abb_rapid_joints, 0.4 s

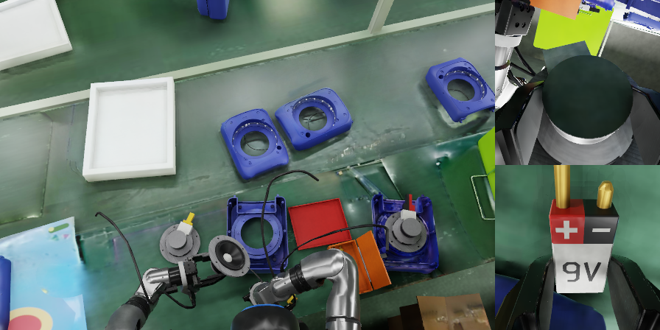R joints -91 -27 108 -18 -37 -6 55, 178 1 34, 15 8 -99, -50 87 0, 31. L joints -49 77 -84 8 96 30 60, 242 96 134, 20 -97 -13, 94 23 -26, 52. Camera 47 34 1167, 42 -2 -91, -6 -100 0
T_ROB_R: MoveAbsJ [-91.1,-26.9,108.3,-18.0,-37.5,-5.7,54.9], vmax, fine, tool0;
T_ROB_R: g_MoveTo 30.9;
T_ROB_L: MoveAbsJ [-49.4,77.0,-83.6,7.9,95.7,30.1,60.4], vmax, fine, tool0;
T_ROB_L: g_MoveTo 51.9;

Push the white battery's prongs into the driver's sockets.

T_ROB_R: MoveAbsJ [-88.8,-25.0,110.0,-14.6,-39.7,-5.5,53.3], vmax, fine, tool0;
T_ROB_R: g_MoveTo 0.0;
T_ROB_L: g_MoveTo 11.3;
